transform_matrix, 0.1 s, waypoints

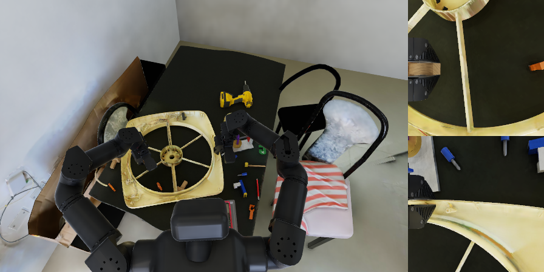R 554 -113 76, 20 7 -98, -9 99 5, 7. L 526 296 60, 23 12 -97, -49 87 -1, 18. Camera -105 -22 1185, 57 -1 -82, -4 -100 -2
right matrix: -0.976 -0.091 0.196 0.554 -0.079 0.994 0.069 -0.113 -0.201 0.052 -0.978 0.076; gripper: 0.007
left matrix: -0.839 -0.493 0.231 0.526 -0.477 0.870 0.123 0.296 -0.262 -0.007 -0.965 0.060; gripper: 0.018

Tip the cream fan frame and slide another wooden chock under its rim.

right matrix: -0.976 -0.091 0.199 0.552 -0.078 0.994 0.076 -0.114 -0.204 0.059 -0.977 0.070; gripper: 0.000
left matrix: -0.838 -0.494 0.231 0.527 -0.477 0.870 0.126 0.296 -0.263 -0.005 -0.965 0.049; gripper: 0.000
